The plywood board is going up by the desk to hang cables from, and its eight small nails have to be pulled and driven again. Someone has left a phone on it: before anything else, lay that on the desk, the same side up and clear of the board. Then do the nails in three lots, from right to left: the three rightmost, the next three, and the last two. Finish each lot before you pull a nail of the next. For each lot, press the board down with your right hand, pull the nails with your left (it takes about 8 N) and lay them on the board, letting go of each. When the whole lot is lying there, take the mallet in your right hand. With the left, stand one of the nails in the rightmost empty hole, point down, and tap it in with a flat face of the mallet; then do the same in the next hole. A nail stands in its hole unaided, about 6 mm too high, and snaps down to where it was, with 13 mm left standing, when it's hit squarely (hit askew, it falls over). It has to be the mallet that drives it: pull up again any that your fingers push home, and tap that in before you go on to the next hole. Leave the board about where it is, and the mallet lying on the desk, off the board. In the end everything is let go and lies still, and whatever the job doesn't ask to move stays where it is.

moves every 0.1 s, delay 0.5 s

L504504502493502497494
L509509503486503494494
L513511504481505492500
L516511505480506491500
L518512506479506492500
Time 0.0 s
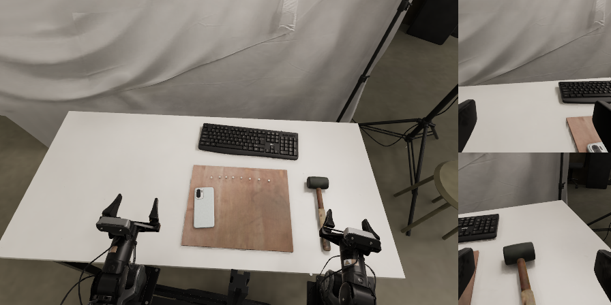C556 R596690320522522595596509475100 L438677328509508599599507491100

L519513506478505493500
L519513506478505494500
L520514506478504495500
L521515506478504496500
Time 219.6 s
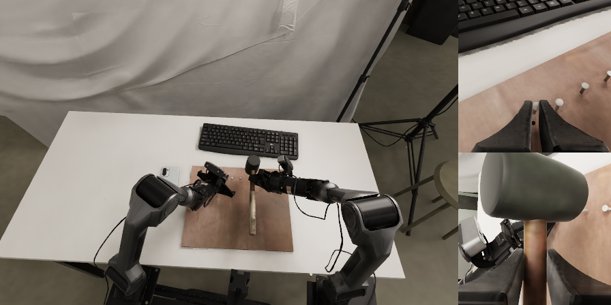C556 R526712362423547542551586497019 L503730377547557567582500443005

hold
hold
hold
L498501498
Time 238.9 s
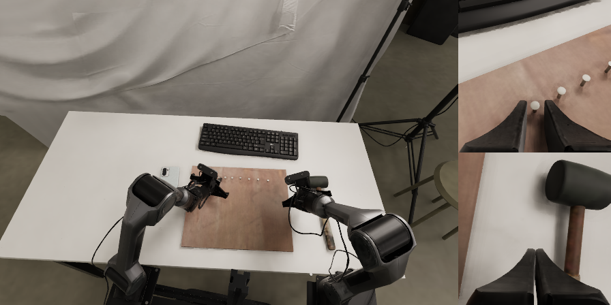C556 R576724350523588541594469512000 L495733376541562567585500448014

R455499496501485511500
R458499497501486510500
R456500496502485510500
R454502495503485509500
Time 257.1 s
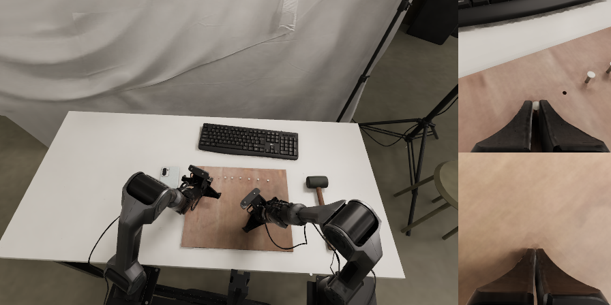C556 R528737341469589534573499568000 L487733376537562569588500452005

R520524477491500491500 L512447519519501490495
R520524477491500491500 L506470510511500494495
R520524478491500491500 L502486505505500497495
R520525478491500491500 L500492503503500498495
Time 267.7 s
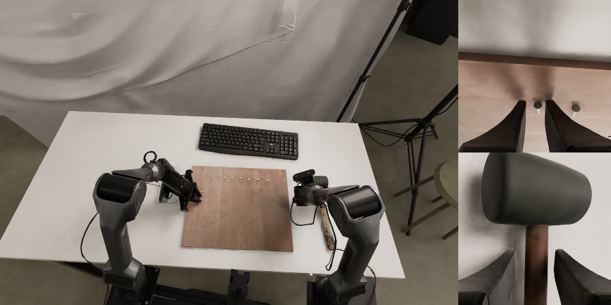C556 R596734358551577538584445499032 L472735355549587495503503600016

hold
hold
R500500499500500500468
R500500499500500500468
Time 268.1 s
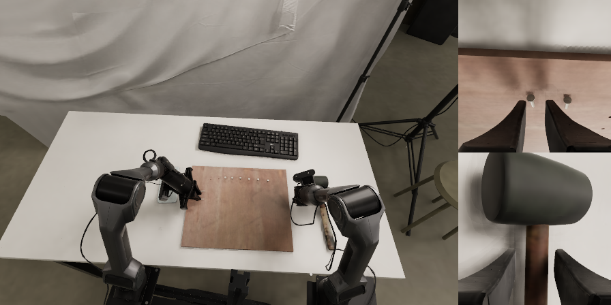C556 R596734358551577538584445499032 L472734355549587496504502600016

R499500499500500500482
R499500500500500500482
R499500500500500500482
R499492500 L501501498500493499500
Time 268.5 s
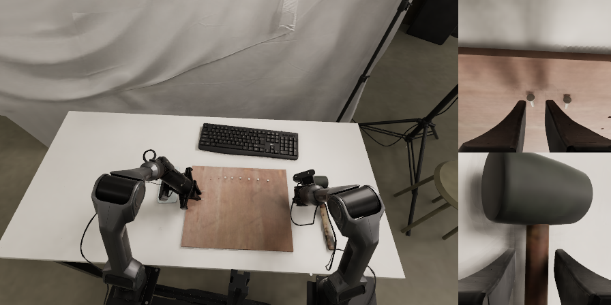C556 R596734358552577538583445499018 L472734355549587496503502600016

R499484500 L502501496500485499500
R499478500 L502503496500486500500
R499473502 L502505499501491500500
R501471504 L503505501501496501500
R502472506503500498490 L503505501
R503473507504501498490 L502505500
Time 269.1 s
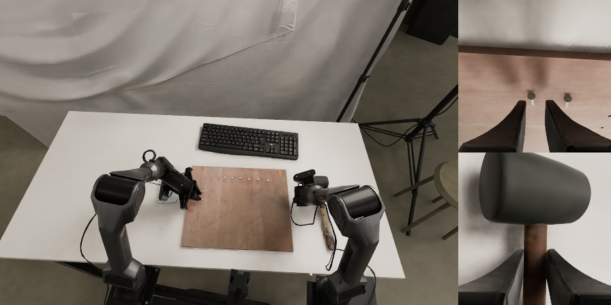C556 R596734357551578537584445500019 L472734354550587499498503600016

R502475508504501498490 L502505500
R502475508504501498490 L502505500
R502479508504501498490 L501505499
R502482507504501498490 L502508500
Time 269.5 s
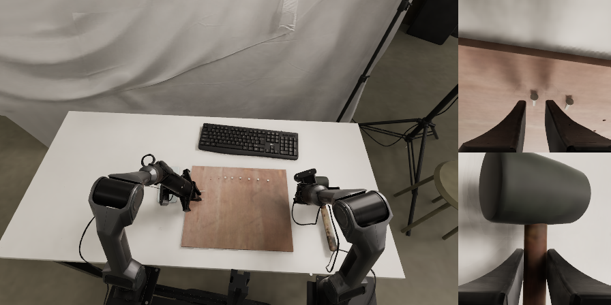C556 R595730356549579535585447502019 L473734354550587503491502600016

R502484507504501498490 L504510500
R502484507504501498490 L504510499
R502485507503501498490 L502508498
R502485507503501498490 L500507498
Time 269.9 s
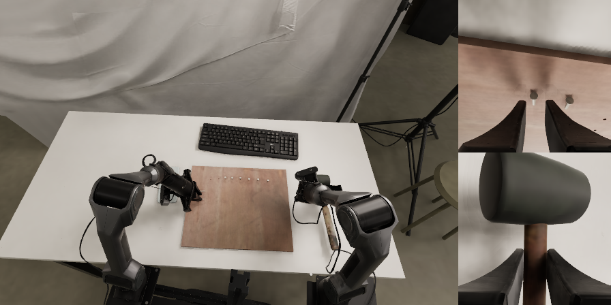C556 R595726356550579535584446501019 L473734354550587503491502600016

R502488506503500499490 L500506498
R501492504 L500506498
R500496502 L500506498
R500498502 L500505498
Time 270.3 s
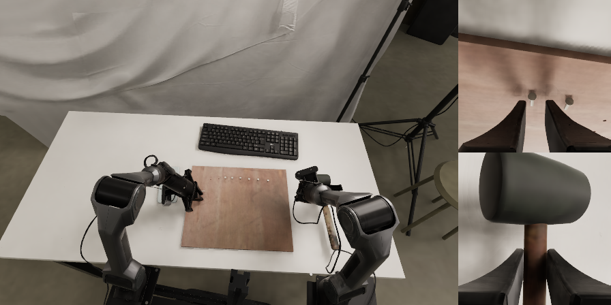C556 R596726356550579536584446501019 L474735355550587504490501599016

L500503499
hold
hold
hold
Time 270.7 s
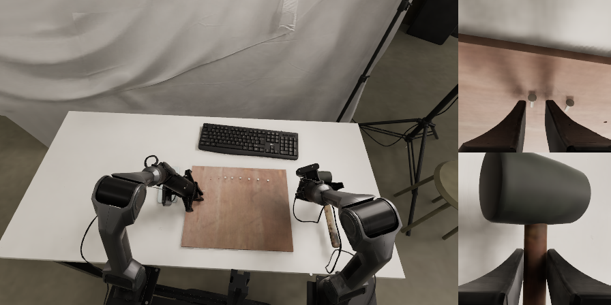C556 R596723357551578537584445499019 L474736354549587504490502599016

hold
R494498500504502507490 L500500499
R489495500507504514490 L500500498
R483494500510505521490 L500500499500500499484
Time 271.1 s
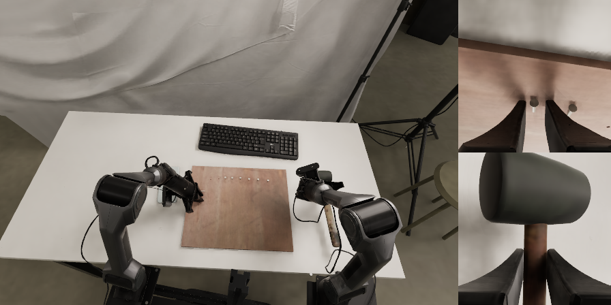C556 R596722358551577537584445499019 L474737354549587504490502599016

R480496498510506524490 L500500499500500499484
R476497496509505525490 L500489499500500499495
R472496497509504525490 L500478499500500500495
R466495498509503525490 L500479499511521501495
R463494498509502526490 L501485499522542503495
R458494499508500527490 L501490502532558504495
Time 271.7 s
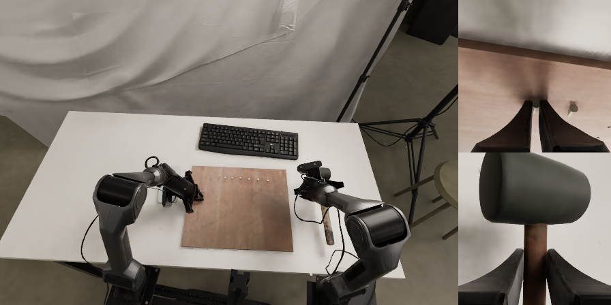C556 R592719359540580545591460491019 L474737354549587504490502599005

R453494499508499528490 L501492503535563504495
R450493500508498528490 L501492503536563504495
R448491500507497528490 L501492503535563504495
R461493500505498521490 L501492503525544503495
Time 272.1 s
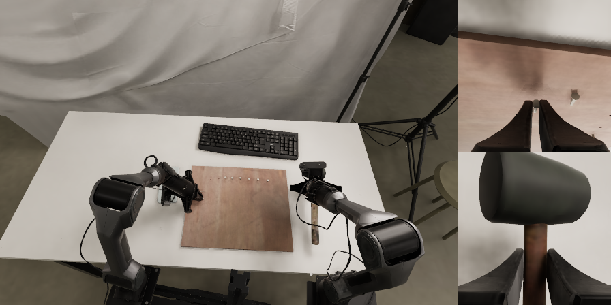C556 R584717358523582552597483483019 L474733353549587502507494600005

R460493500504498520490 L501490503519528506495
R456492500504497522490 L501487504516516509495
R462493500504498520490 L500488505513510508495
R458492500503497522490 L500489506513508509495
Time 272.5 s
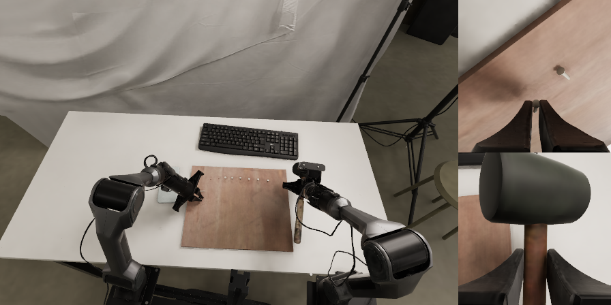C556 R569715359499580560598513484019 L476732355548588501572460557005

R453491500501497524490 L500490506514508510495
R461492500501498521490 L500491506512507508495
R457493500499497523490 L501490508514507509495
R453494500497496524490 L502489510516509510495
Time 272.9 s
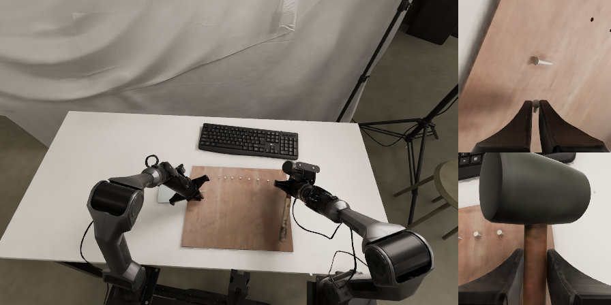C556 R559714359485576563594530487019 L477730356543590505584458534005

R462496499497496520490 L501490509513507507495
R459493500498496522490 L502490512515507507495
R454491500498496524490 L505489513517508508495
R452491501497498528490 L507488517521511509495
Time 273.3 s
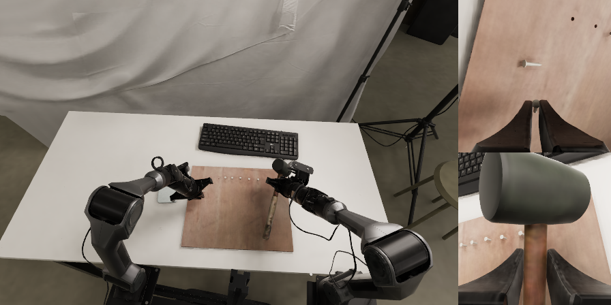C556 R550712360472571565588546487019 L478728357536592512589462524005

R452490502496499530490 L509487520522512508495
R457490503495501531490 L510488523522512507495
R462490503494503531490 L512488524523513506495
R473489503497503523490 L514490526523513506495
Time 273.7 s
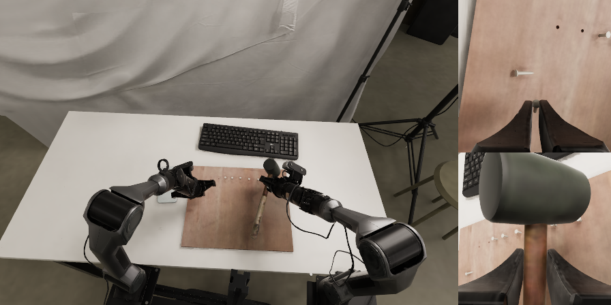C556 R539713359458567562578561487019 L479726359530593523594467509005

R483489503499502515490 L515493526522514506495
R490490503501501510490 L515496526521514506495
R492491502501500508490 L515497525521514506495
R492491502501500507490 L516499525522514506495
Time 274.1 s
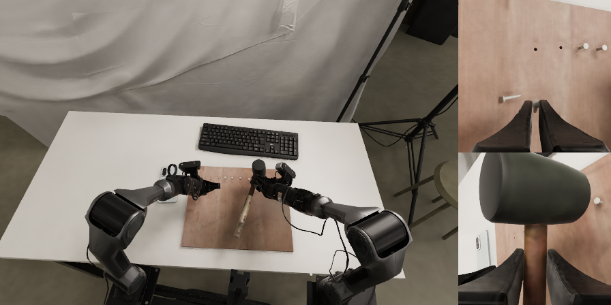C556 R526715359443557559559579481019 L483724364527588540596475489005

R493492502501500507490 L516500524522514506495
R494492502501500506490 L512499517516510504495
R495494502501500505490 L511499515514510502495
R497496501 L510501513513511500495
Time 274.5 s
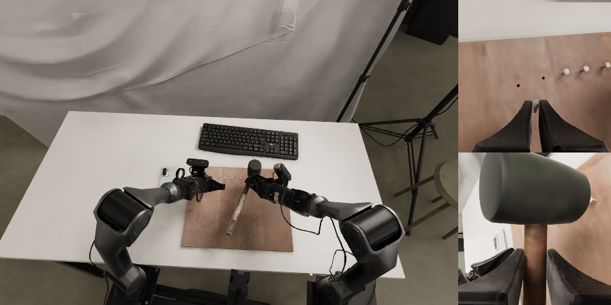C556 R524714359440554559553582479019 L488723370529579555594486470005

R499498501 L510502513513511499495
L507499509509508498495
L503498505506504498495
L500500502503501498495
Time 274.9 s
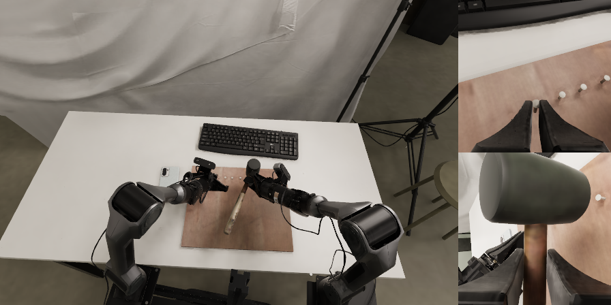C556 R522712360437550560548585479019 L493725376534568565589497455005

L499502500
L499503499
L499503499
hold
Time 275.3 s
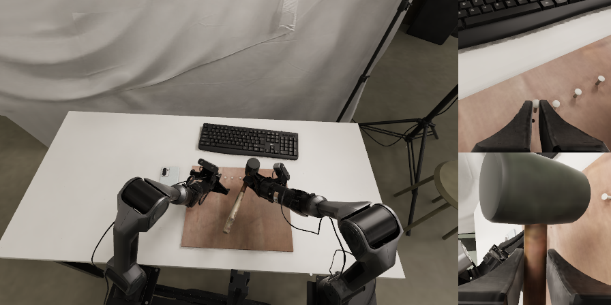C556 R522712360437549560547586479019 L496727376541563566585501447005

L501498501
L501496502
L501496503
L501496503
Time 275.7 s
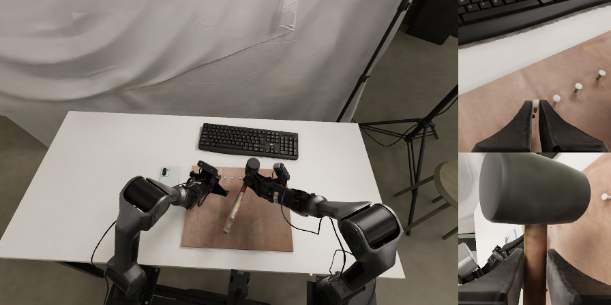C556 R522712360437549560547586479019 L495729375541563566585501447005

L501496503
L501497502
L500498502
hold
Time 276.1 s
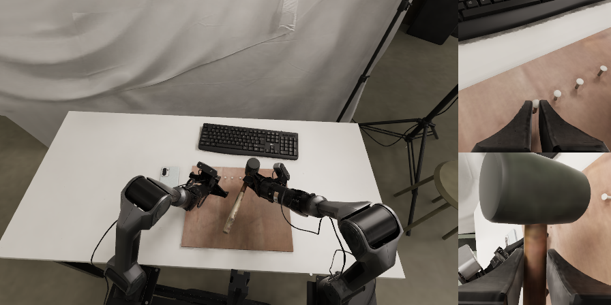C556 R522712360437549560547586479019 L495729375541563566585501447005

hold
hold
L499502499
L496503498501499500495
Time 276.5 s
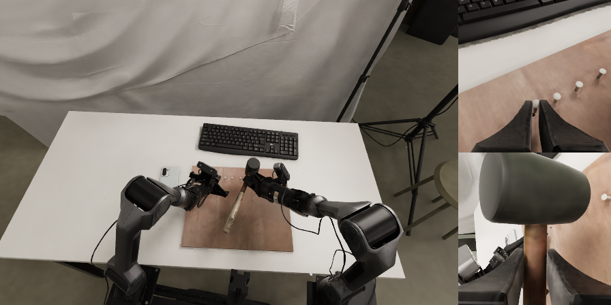C556 R522712360437549560547586479019 L495729376541562567585501447005

L495505497
L496505498
L498505499
L499504500
L500504501
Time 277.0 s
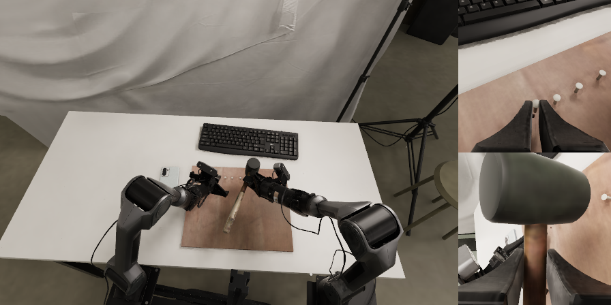C556 R522712360437549560547586479019 L495729376542561568585500448005

L500504501
L501503502
L501503502
L501504502
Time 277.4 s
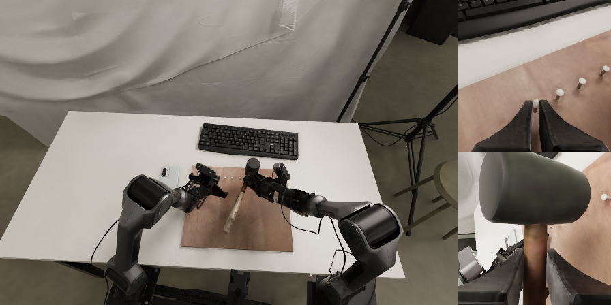C556 R522712360437549560547586479019 L494730375541561568586500448005

L501505502
L501506501
L500506500
L499506500
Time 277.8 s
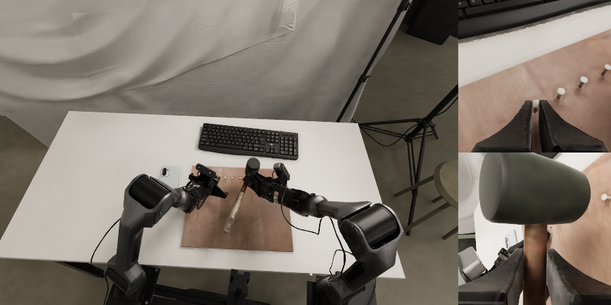C556 R522712360437549560547586479019 L494731375541560568586500448005

L499506500
L499506500
L500500500500500500495
hold
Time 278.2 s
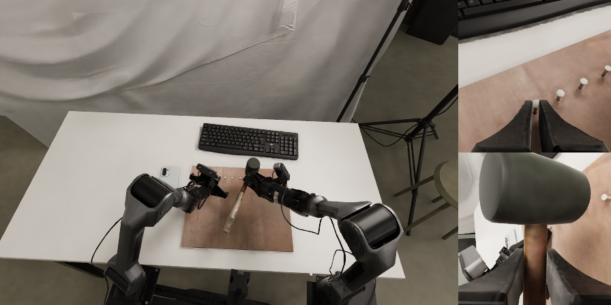C556 R522712360437549560547586479019 L495732376542560569586500448005

hold
hold
L500501500500500500514
L500501500500500500511
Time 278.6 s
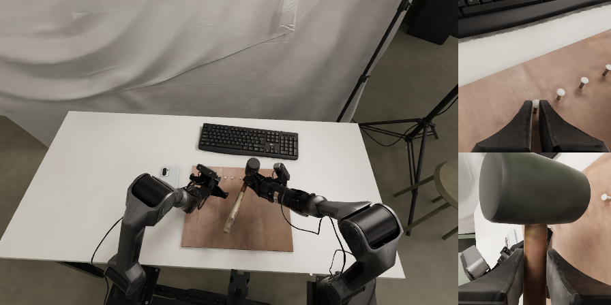C556 R522712360437549560547586479019 L495732376542560569586500448005

L500501500500500501507
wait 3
L499493498
L498486496
L497472495
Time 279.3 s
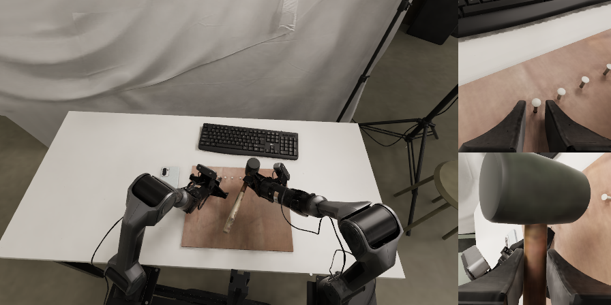C556 R522712360437549560547586479019 L495732376541560569586500449016

L497461494
L497470495
L493481494493495501500
L489489492487491502500
L486491491482488500500
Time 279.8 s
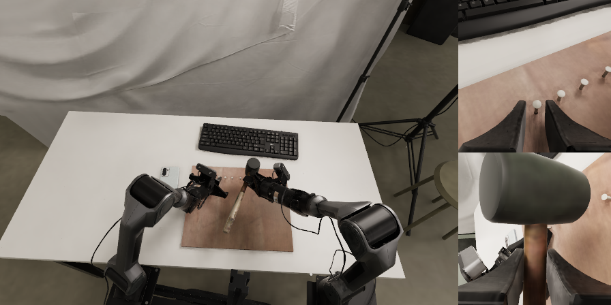C556 R522712360437549560547586479019 L494729376541559569586500449016

L486490492481488497500
L485492491481488496500
L483494491481487496500
L482495490481487497500
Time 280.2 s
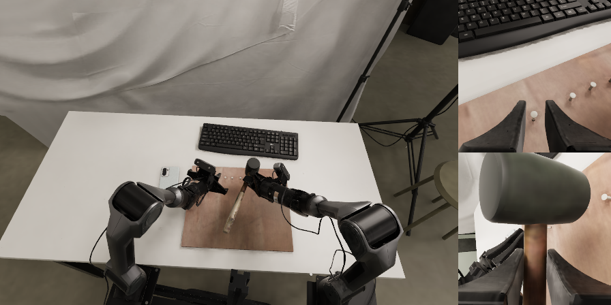C556 R522712360437549560547586479019 L492721374537564567588498453016

L482496490481486497500
L482498491480486496500
L483499491480487494500
L485500491480489493500
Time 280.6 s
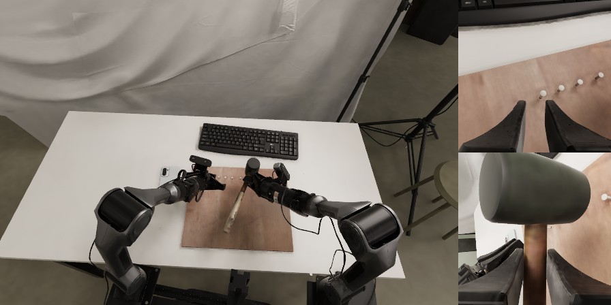C556 R522712360437549560547586479019 L488720372530577556593489466016

L487501491480490492500
L489503492480491491500
L490507492480491491500
L492509492480492490500
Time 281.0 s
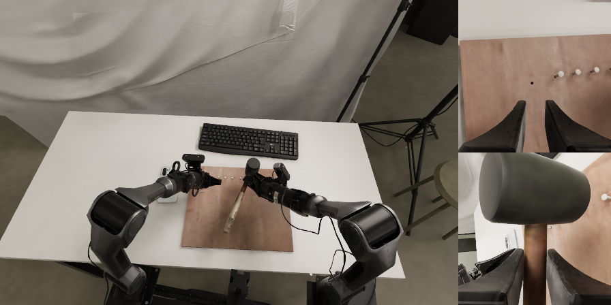C556 R522712360437549560547586479019 L481721369524588542597480485016

L494509493480492489500
L495509494480493488500
L497510494480493487500
R485500504501497500490 L498509495483494487500
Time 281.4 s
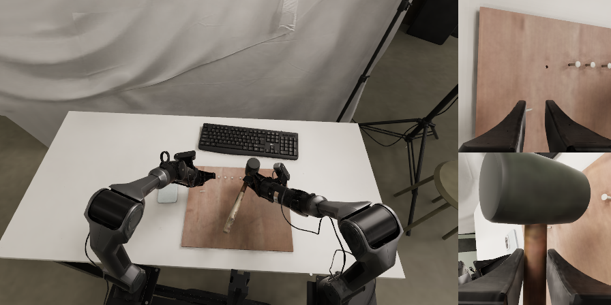C556 R522712360437549560547586479019 L477722368528593525596471502016

R471500507502494501490 L500507495485496488500
R460500509503492501490 L501505497487497489500
R455502506503491501490 L502502498484484492500
R454503503503491501490 L501499498480471495500
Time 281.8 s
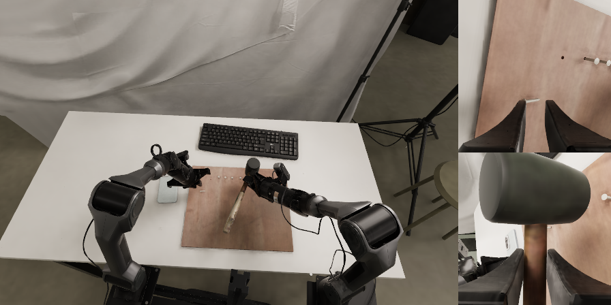C556 R522712360437549560547586479019 L474727367537593508591462519016

R455504502503491501490 L501498498477462497500
R455504500503491501490 L500497499476459498500
R458503499503492501490 L500497499477460498500
R463503498503493501490 L500497499479464498500
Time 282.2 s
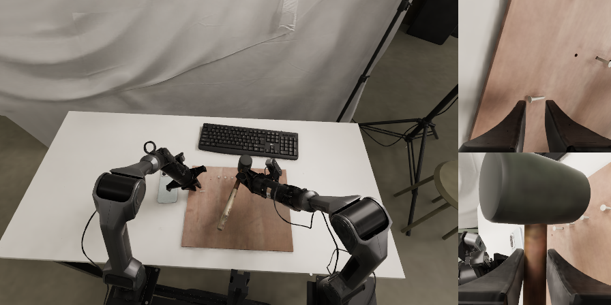C556 R511712365432547557547587485019 L473730366546589497584458533016

R469503497502494501490 L500498499483471498500
R483508496500496499490 L500498499481466498500
R494511496499498497490 L500498499479463498500
R501512496498500496490 L500498499478462499500
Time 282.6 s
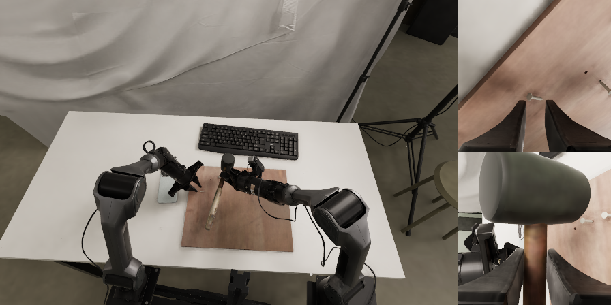C556 R497715366427545551547588491019 L472731365547588496560471574016

R501510496498500497490 L500498499483472499500
R500506497 L501501499490485499500
R500504496 L503504498495495499500
R499502497 L504506498
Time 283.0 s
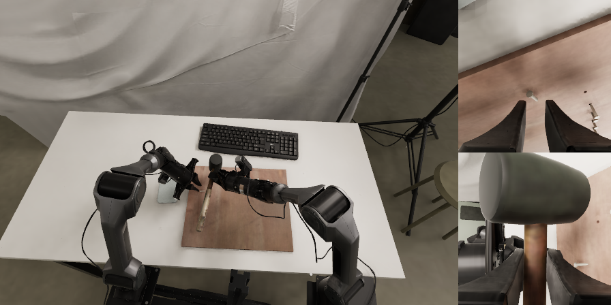C556 R490717366424544548547588494019 L472731364548587497528488595016

R499502497 L505506499
R499502497 L506506500
R499502497 L505504500
R500501497 L503502500
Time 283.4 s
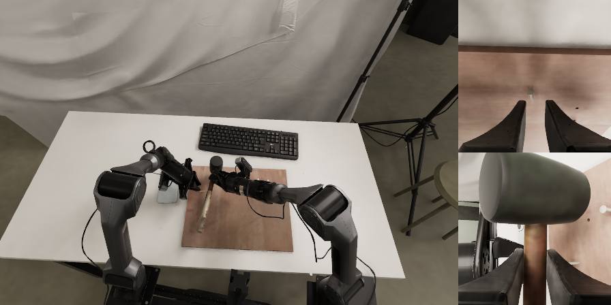C556 R490719366425546547549587492019 L471732364549587497504501600016

R500501498 L502500500
hold
hold
hold
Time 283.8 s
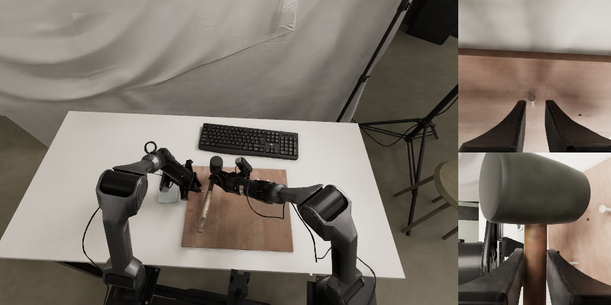C556 R490719366425547547549587492019 L472734363549587496503502600016

hold
R505513497497501497490 L502500498500494500500
R510527494495502493490 L503500497500487500500
R515538491492502490490 L503502496500489500500
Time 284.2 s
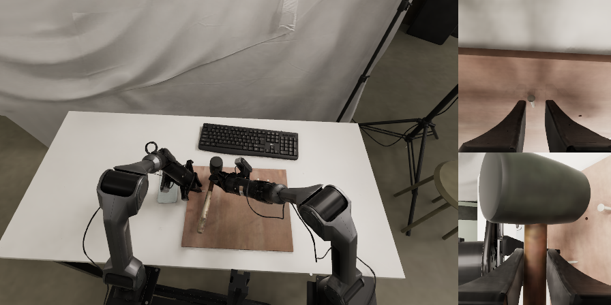C556 R490719366425547547550586492019 L473734363549587496503502600016

R518546489490502489490 L503501498500493500500
R519547488490503489490 L503501499501497500500
R516538490492503491490
R522549486489503488490 L501502498
R530562482485504485490 L501503498
R535572477482505482490 L502504498
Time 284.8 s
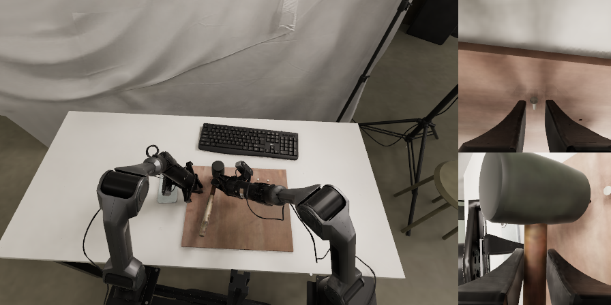C556 R493726363429554545555582488019 L474735363549587501494502600016

R534569478483506482490 L501504497
R532562480484506484490 L500504497
R533563480484506484490 L499504497
R534563480484506484490 L499503496
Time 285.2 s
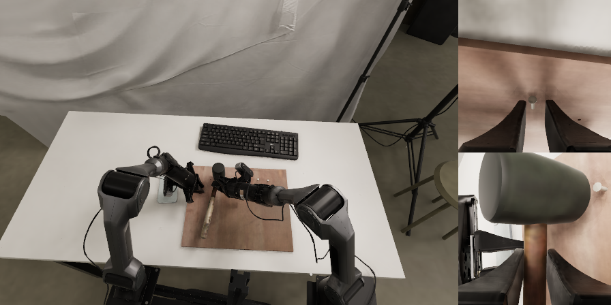C556 R493727363429555545556582489019 L475736363549587503493501600016

R533562480484506484490 L499503496
R533562480484506484490 L499502496
R533563480484506484490 L499502497
R533563480484506484490
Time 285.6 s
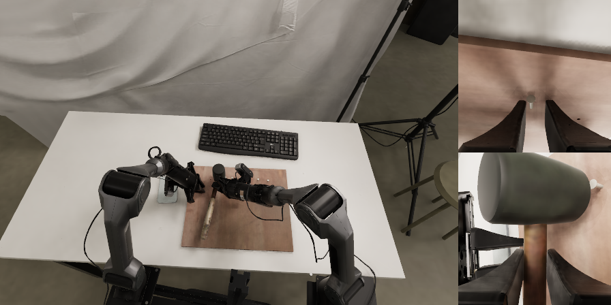C556 R493728363429555544557582489019 L475736363549587503492501600016

R533562480484506484490
R533562480484506484490
R533562480484506484490
R533562480484506484490
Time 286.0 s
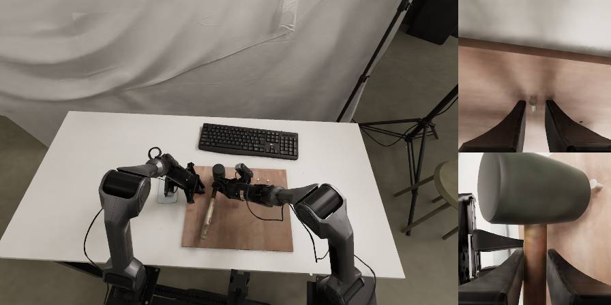C556 R493728363429555544557582489019 L475737363549587503492501600016

R533562480484506484490
R533563480484506484490
R533562480484506484490
R533562480484506484490
R500500500500500500490
hold
R505511497498501497490
R505511497497501497490
R502499502498502501490
R499487505499503504490
R496481506501502505490
R494477507503501506490
R495480506504500505490
R496484505503500504490
R497487505503500503490
R497489504502500502490
